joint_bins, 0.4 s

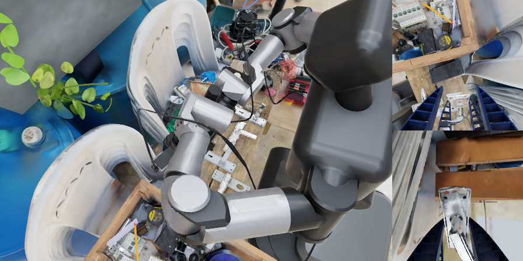R joints -42 -37 63 -104 140 -19 -88, 359 140 244, 32 84 -44, -94 34 -3, 38. L joints -95 53 -88 -116 76 90 -64, 369 171 284, 25 31 -92, 91 -40 11, 56. Camera 196 433 1295, 14 -36 -92, -94 -35 0

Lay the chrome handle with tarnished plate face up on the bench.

128 128 128 128 128 128 128 0 123 129 132 125 135 133 126 140
